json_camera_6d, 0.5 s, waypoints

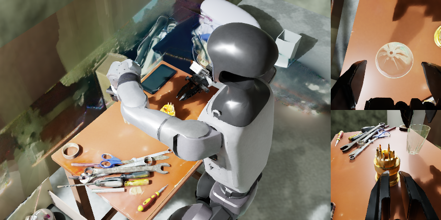R 50 -43 1338, -77 60 -23, -61 -58 54, 12. L -119 -25 1293, 10 46 88, 94 24 -23, 71. Camera 1049, -1 -66 -75
{"right": {"position": [0.050, -0.043, 1.338], "rotation": [-0.188, -0.551, -0.813, -0.614, -0.580, 0.535], "gripper": 0.012}, "left": {"position": [-0.119, -0.025, 1.293], "rotation": [0.313, -0.855, 0.413, 0.945, 0.236, -0.227], "gripper": 0.071}}

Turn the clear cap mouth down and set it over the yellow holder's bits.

{"right": {"position": [0.050, -0.042, 1.338], "rotation": [-0.188, -0.552, -0.813, -0.615, -0.579, 0.535], "gripper": 0.012}, "left": {"position": [-0.118, -0.007, 1.316], "rotation": [0.323, -0.856, 0.405, 0.940, 0.243, -0.238], "gripper": 0.064}}
